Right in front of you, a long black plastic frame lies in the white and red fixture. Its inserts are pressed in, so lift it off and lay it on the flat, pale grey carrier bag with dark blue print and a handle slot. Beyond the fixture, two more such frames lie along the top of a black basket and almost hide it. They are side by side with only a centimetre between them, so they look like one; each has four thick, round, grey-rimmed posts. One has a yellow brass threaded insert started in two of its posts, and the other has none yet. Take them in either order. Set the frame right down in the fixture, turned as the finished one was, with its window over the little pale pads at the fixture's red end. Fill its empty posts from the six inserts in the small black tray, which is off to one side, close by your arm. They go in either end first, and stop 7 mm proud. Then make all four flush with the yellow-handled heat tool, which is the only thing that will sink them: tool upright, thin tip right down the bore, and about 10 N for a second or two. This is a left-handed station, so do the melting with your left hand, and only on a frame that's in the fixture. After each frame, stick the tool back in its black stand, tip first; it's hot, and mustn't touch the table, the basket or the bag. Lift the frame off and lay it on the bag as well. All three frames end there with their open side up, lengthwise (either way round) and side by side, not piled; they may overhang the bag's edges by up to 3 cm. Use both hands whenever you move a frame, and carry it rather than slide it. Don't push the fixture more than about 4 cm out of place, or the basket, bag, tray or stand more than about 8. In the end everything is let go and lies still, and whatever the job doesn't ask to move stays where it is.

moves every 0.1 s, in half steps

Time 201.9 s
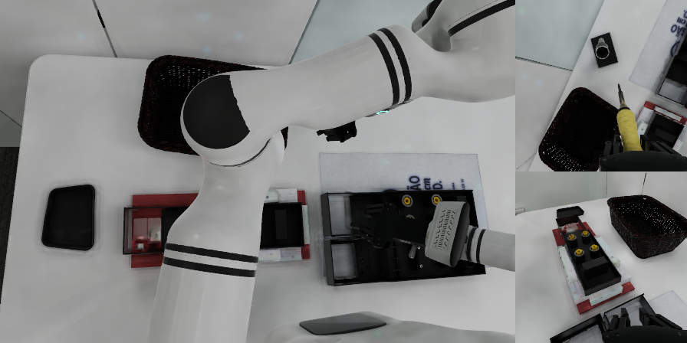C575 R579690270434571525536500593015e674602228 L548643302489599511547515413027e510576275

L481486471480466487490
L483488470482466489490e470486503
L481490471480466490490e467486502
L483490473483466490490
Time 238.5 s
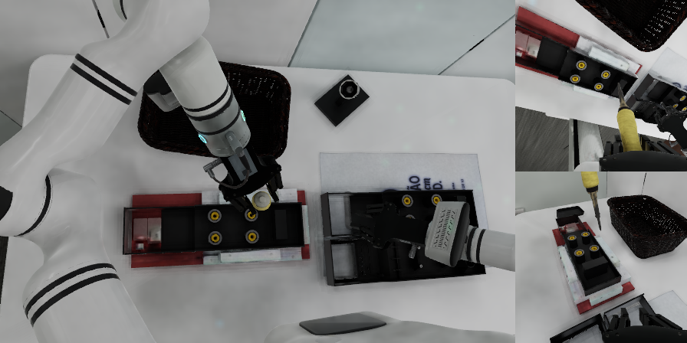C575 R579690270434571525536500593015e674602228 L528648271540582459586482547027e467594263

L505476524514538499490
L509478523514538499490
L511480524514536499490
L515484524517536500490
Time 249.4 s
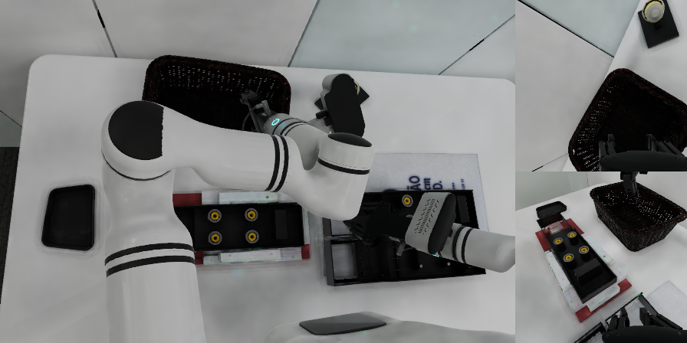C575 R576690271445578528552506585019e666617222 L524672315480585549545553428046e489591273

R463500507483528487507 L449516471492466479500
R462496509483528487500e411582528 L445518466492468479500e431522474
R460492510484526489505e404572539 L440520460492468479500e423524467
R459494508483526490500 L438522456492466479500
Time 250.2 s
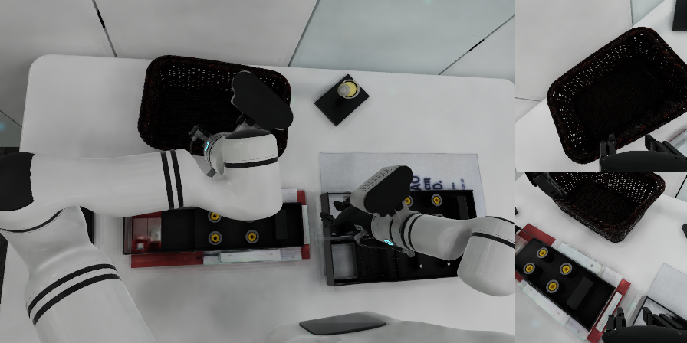C575 R566691274468591525579511560026e636636235 L505679301487593534580530448042e465596261

R474494505491514494506e454498552 L457518462494480489500
R478498507488520491506e451490561 L458518457495478484500
R476496508490516490500 L451522454495478486500
R474496502490514493500 L451522454495478486493
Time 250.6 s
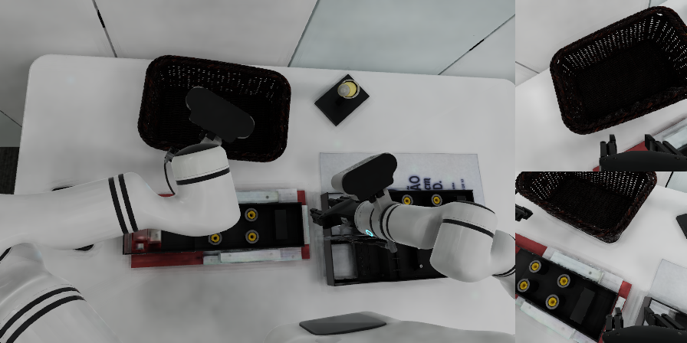C575 R563691275477595522587510547032e626635244 L497683292492595529589519460041e455597251

R474496499488516494500e452484543 L453522450495478486493
R473498497487518492500e454478549 L446524448495476486495
R484496502494508495500 L466514468496486491500
R481498494494508495505 L465514466496486491500
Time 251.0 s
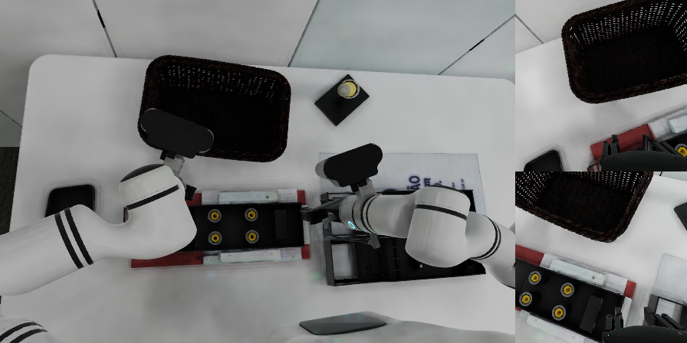C575 R559691275483597517593510537033e618632251 L490687284497597525595510471035e446596238

R478502487490516493505 L462518459496482488500
R468500484490516493500e451474534 L447526442493478488500
R476498488494510495500e474470539 L468514464496486491500
R477498489495508494500 L464514462496486491493
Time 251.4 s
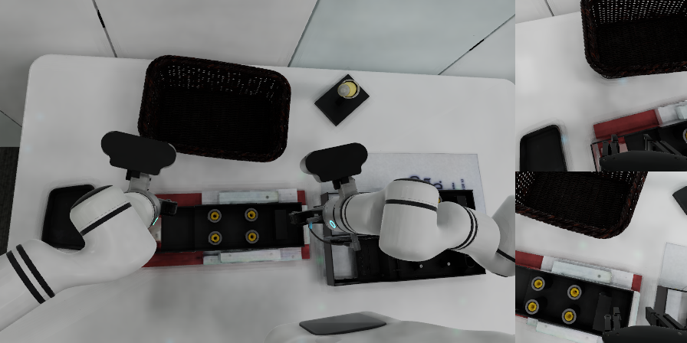C575 R555691272489599512596507526036e610629256 L482690276502598522598502482034e441593226

R474502482491516492500 L459518458496482488493
R464502472488516494500 L447524445494478489495
R472500479492508496500 L465516463496486491500
R476498485495506496500e475468526 L470512470497488492500
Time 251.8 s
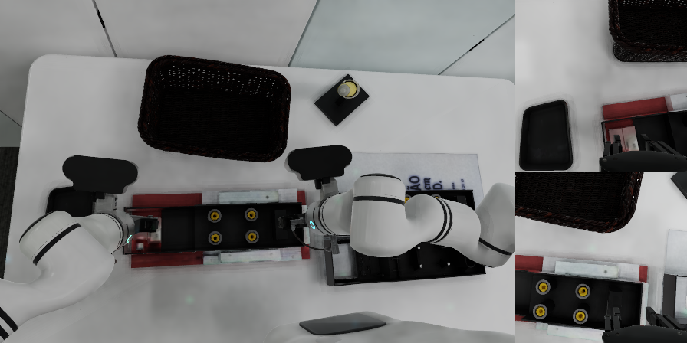C575 R550691268495600506599504515036e603625259 L475694268507598520600494493028e439589214

R480500483494508495500e475468526 L475510476497488492500
R482500489496508495500 L474512472498488494500
R486500491498506497500 L480508480499490496500
R486500488496504498500 L484508482498492497500
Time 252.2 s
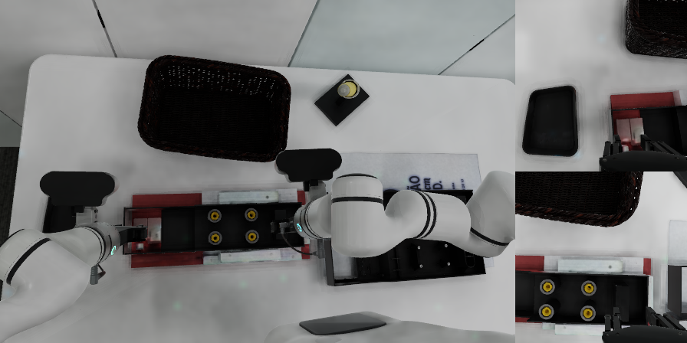C575 R547692265498600503600502509036e599620262 L471696263510598519599490500028e438587209

R488500491496504498500e487476517 L486506488499494496500
R490500493e491474519 L490504490
R494500499499502498500 L488502491499496498500
R494500499 L492502493499496498500
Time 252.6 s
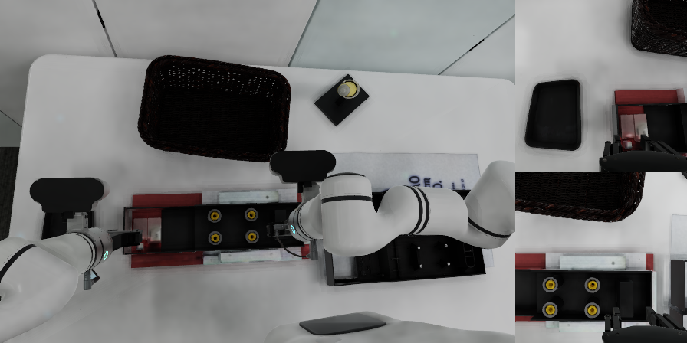C575 R545692264499600501600500507036e597616265 L469697261512598518599488503028e438586207

R495500496499504498500 L490504493
R492500493e493472518 L492504493499496498500
R494500495e495464524 L492502493
R496496505 L496500495
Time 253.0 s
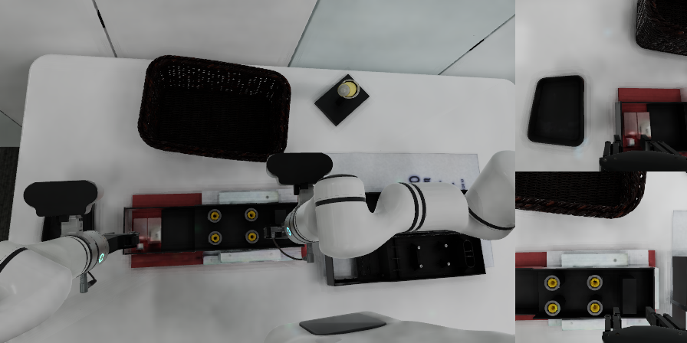C575 R544692263500600500600500506036e596613267 L468697260512598518599487505028e438585206

R499498506
hold
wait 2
R501516512 L500516513
R502530523500502500500 L501528524
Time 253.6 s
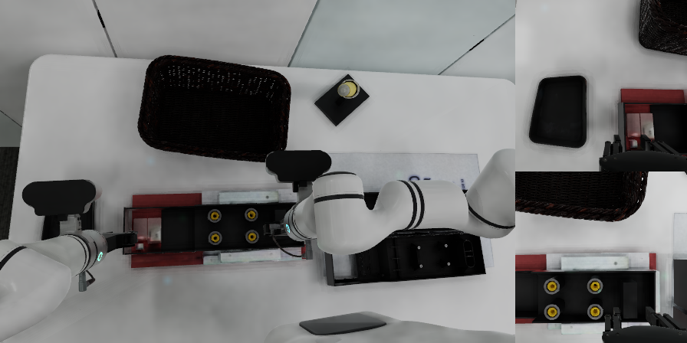C575 R544694265500600501600500506036e596612267 L467699261511598518599487506028e438587207

R503522518 L504522519
R500520510e500482510 L506520511
R498524507e497478512 L502526506
R500518513 L503524508
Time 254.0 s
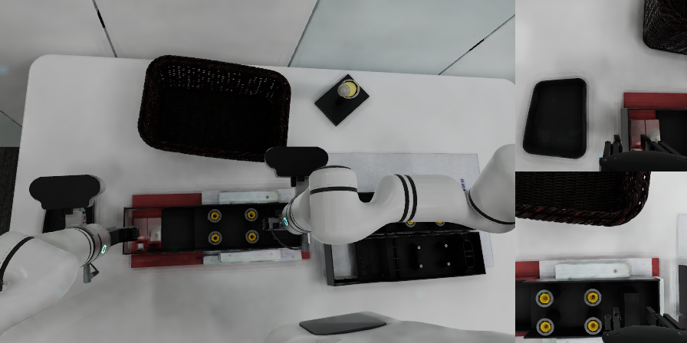C575 R544699267500600501600500505036e596610268 L467704263512598518599487506028e439591209

R499516506 L505518506
R500516500 L504514505
R499516498e495488506 L504512502
R499514498e493482508 L501510502
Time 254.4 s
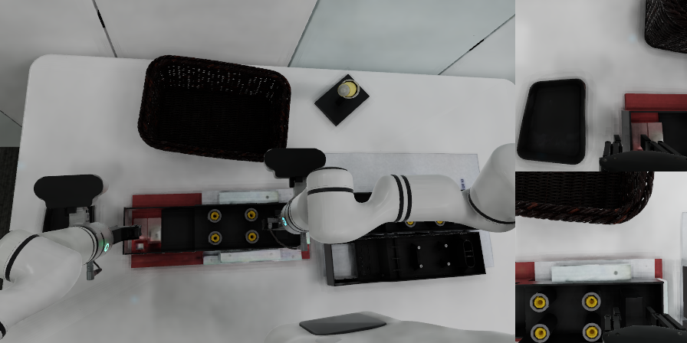C575 R544702267500600500600500505036e596610269 L467706264512598518599487505028e439594210

R498508504 L501510502
R500506503 L501506502
R499508498 L503506500
R499510496e494488505 L503508500
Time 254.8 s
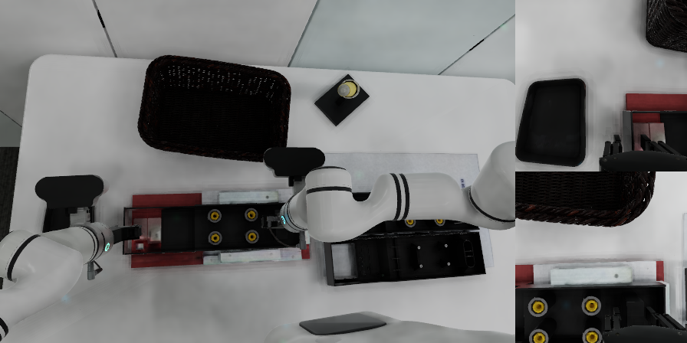C575 R544703268500600501600500505036e595608269 L467708264512598518599487505028e440595210

R499508496e492484506 L503508500
R497500502500500500475 L501504502500502497472
R500500503500500500475 L501500502500502497472
R500500500500500500484 L500500500500500500483
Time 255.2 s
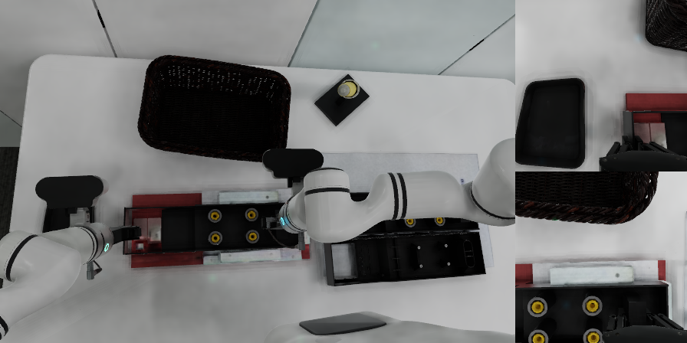C575 R544704268500600501600500505023e594607270 L467708264513597518599486505005e440595210

R500500500500500500490
R502500499500500500490
R502500499500500500490
hold
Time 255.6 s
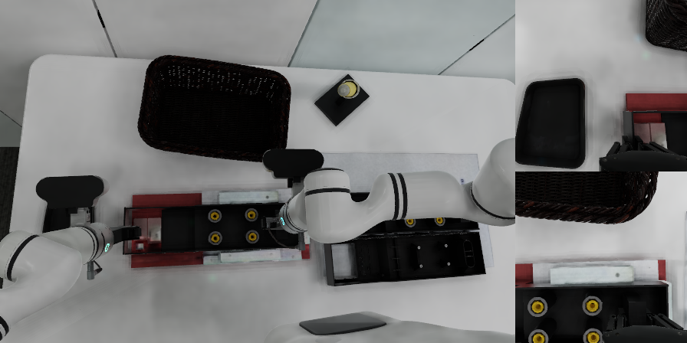C575 R544704267500600501600500505023e595606270 L467708264513598518599486504005e440594210

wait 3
R500474500 L500472500
R500446500 L500446500
R502436503 L502434503
R507438502 L507436502
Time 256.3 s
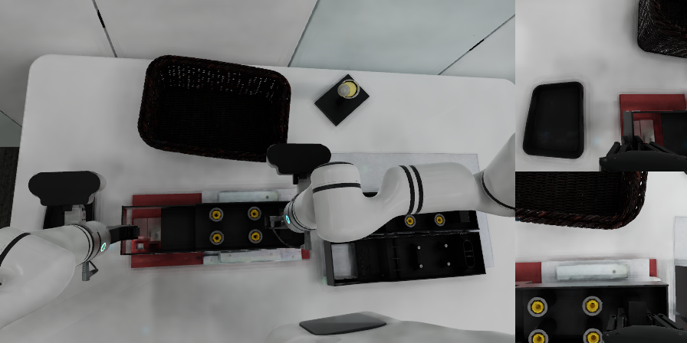C575 R545694267500600500600500505023e597602273 L468699264513598518599487504005e438589210

R533458508 L532454506
R558476512 L557472510501498502496
R549490509e550486518 L547486510
R552498509498502501490 L551492512
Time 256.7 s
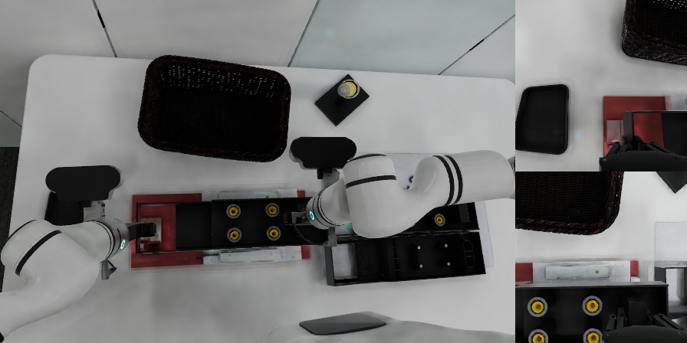C575 R553690269499600501600501505023e605599276 L477694264511598518599487505005e438589213

R564502510 L563494511
R570502510500502503490 L570496513501502502496
R571502512 L570496513
R572502514 L572496514
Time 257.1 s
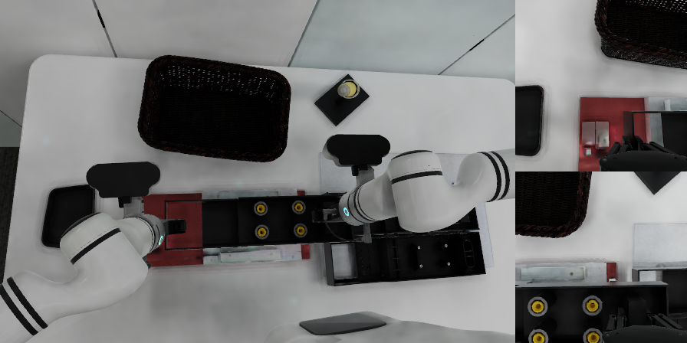C575 R567690270498600500600502506023e620598277 L490693266511598518599488506005e441597220

R568502512 L568496514
R568502512500500503490e577508483 L570496513501502502496
R574502512e584510475 L574494512
R572502509 L570494513501502502496
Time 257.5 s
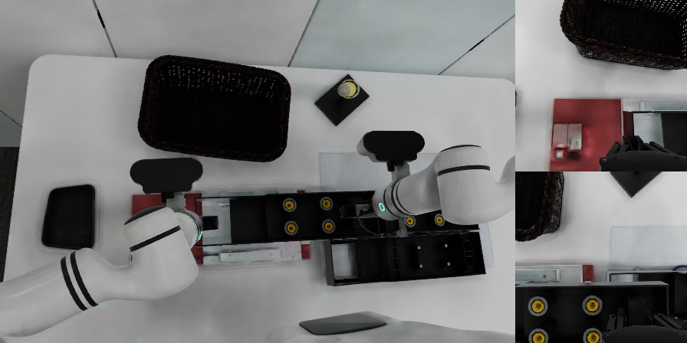C575 R580690272496600500600503506023e635599274 L504692268510598517599489506005e448607231

R570502508 L570494513
R573502511501502502490 L572494514501502502496
R573502511 L570496513
R573502511 L572496514501500502496
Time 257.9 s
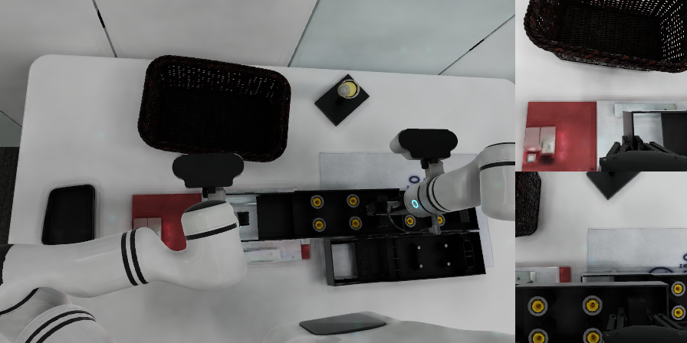C575 R594691274495600501600505506023e648596268 L517692270508598517599491506005e459614243

R574502510498502501490 L574496512
R572502509e562496452 L571494512
R571502512e556496451 L569494516501502502496
R572504514498504501490 L571496519
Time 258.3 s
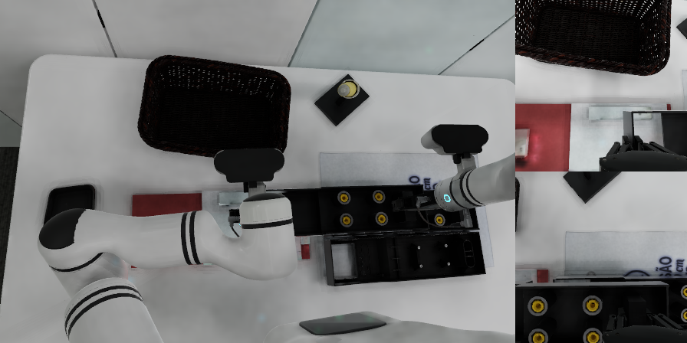C575 R608691277494600500600506507023e659594260 L531691272507598517600492506005e473619253

R568502514 L567494517
R567500520501502502490 L565494521501500502496
R569500529 L567494530
R562502526 L560494528
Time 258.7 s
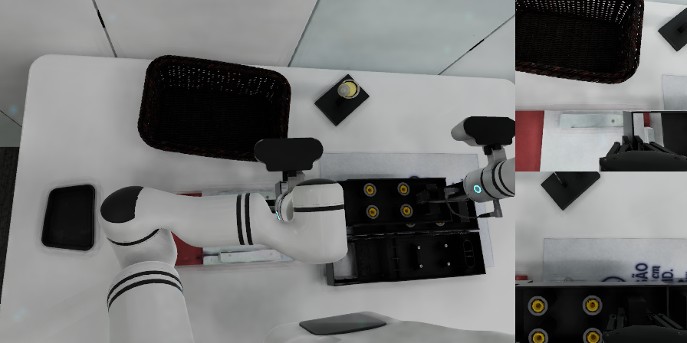C575 R621691281493600500600507507023e666591253 L544691277506598517600493506005e488619259

R557502533498502501490 L555494534
R560502540e511504484 L558496542501500502496
R554500540e508506487 L554494542
R550502538 L550496540e553466528
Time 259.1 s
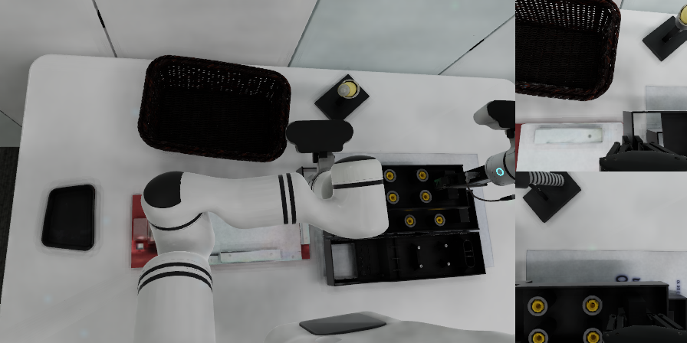C575 R631691289492600500599508507023e668590251 L555690284505598517600494506005e499616263

R551502545498502501490 L549496546e550460528
R546500548 L545494551
R529500529 L527496530501500502496
R522500523 L522498523
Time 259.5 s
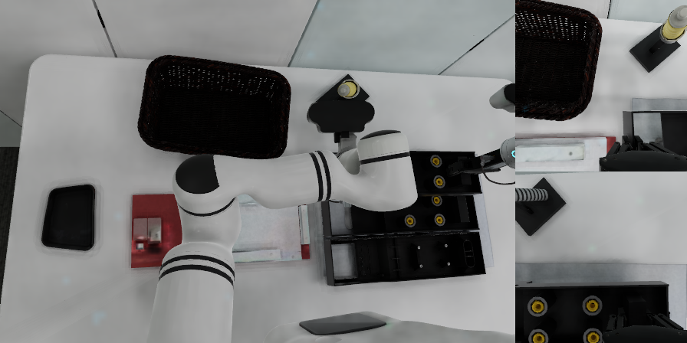C575 R639692296491600499599509506023e667591253 L562690292505598518600494506005e507610267

R523500525 L522498523
R522500526 L522496526e527472513
R517500520501500502490 L517498520e524470512
R514500519 L514496519
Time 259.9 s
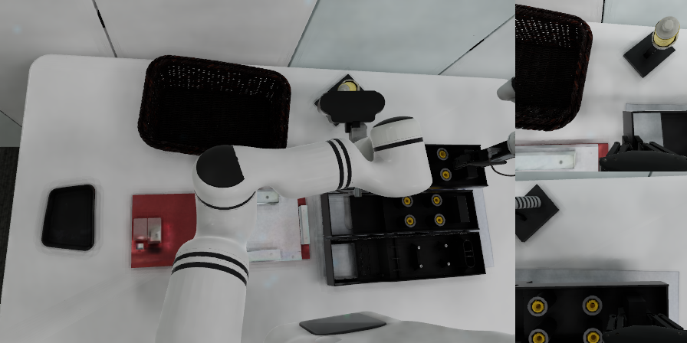C575 R643692300491600499599509506023e665591254 L566689296504598518600495505005e511606268

R512500516 L512496516
R508500511 L508498511
R507500510 L507498510
R507500510 L507498510500500503496e515480506
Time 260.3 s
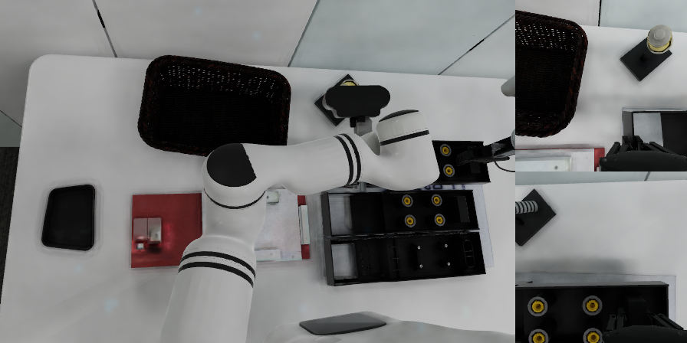C575 R645692302491600500599509506023e665592255 L568689298504598517600495505005e514605269

R508500511 L507498510e513476508
R508500511 L507496512
R504500509 L504498509
R504500505 L501498504
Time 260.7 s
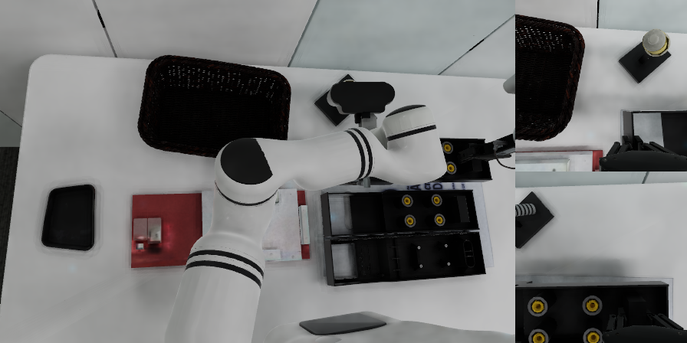C575 R646692303490600500599510506023e664592256 L569689299503598517600496505005e516602269

hold
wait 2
R502516503 L500516503499498498496
R501532504498500497490 L500534503
R500546503 L498550501
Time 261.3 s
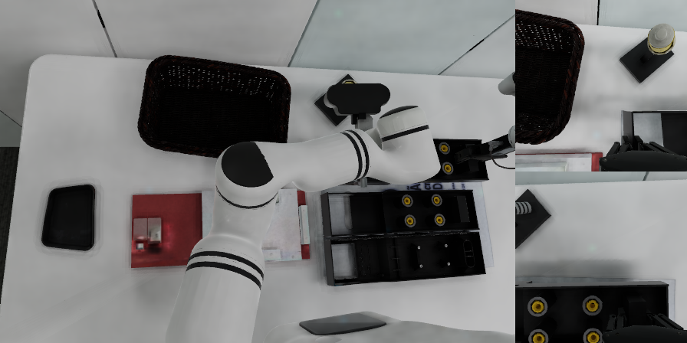C575 R646696304491600499599509506023e662595257 L569693300503598517600495506005e517604268

R500548500 L500550500
R502536499 L502534499499500498496
R500530497 L500528497e504500499
R501528502 L500526500e504498499
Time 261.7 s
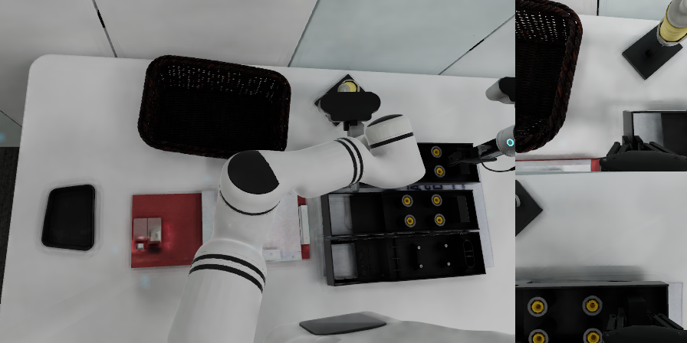C575 R646703304492600498599509506023e660599258 L569701299504599517600495506005e518606267

R500526500 L500522500
R501520502 L501520502
R503518500 L500516500
R500514500 L500512500
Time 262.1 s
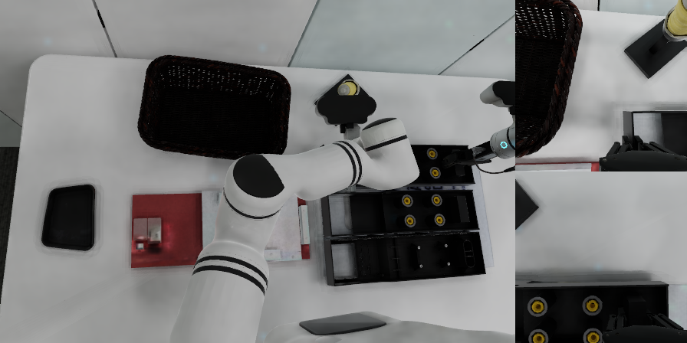C575 R646706304491600498599509506023e658601258 L569704299504599517600495506005e519607266

R500512500 L500510500
R503512500 L503512500e507490502
R503514500 L503512500e508488504
R501512502 L500508503
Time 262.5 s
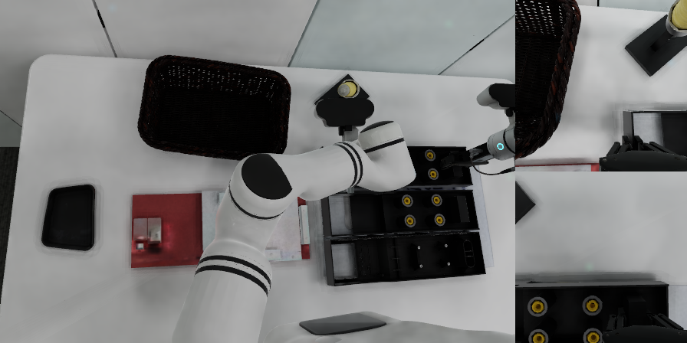C575 R646708304491600498599509506023e657602259 L569706299504599516600495506005e520606266

R500508503 L500506503
R501504502
hold
hold
hold
